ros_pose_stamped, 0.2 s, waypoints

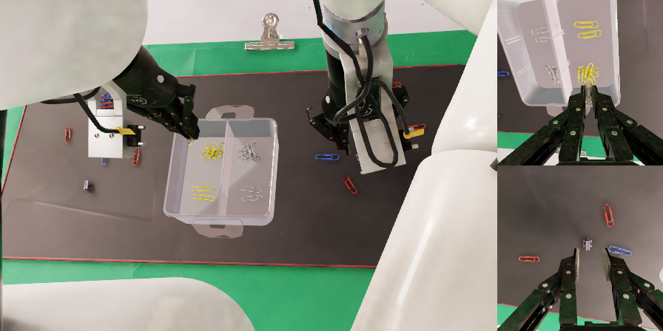R 421 -188 45, 1 1 -100, -24 97 1, 27. L 430 32 81, 0 -23 -97, 16 96 -22, 7. Camera 4 -205 865, 42 18 -89, 5 -98 -17
right_pose: {position: {x: 0.4212, y: -0.1882, z: 0.0451}, orientation: {x: -0.121, y: 0.993, z: 0.005, w: 0.003}}
right_gripper: {position: 0.0271}
left_pose: {position: {x: 0.4298, y: 0.0322, z: 0.0813}, orientation: {x: 0.081, y: 0.990, z: -0.113, w: 0.008}}
left_gripper: {position: 0.0072}

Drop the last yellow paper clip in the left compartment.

right_pose: {position: {x: 0.4214, y: -0.1898, z: 0.0420}, orientation: {x: -0.121, y: 0.993, z: 0.002, w: 0.003}}
right_gripper: {position: 0.0275}
left_pose: {position: {x: 0.4294, y: 0.0256, z: 0.0773}, orientation: {x: 0.076, y: 0.990, z: -0.118, w: 0.008}}
left_gripper: {position: 0.0000}
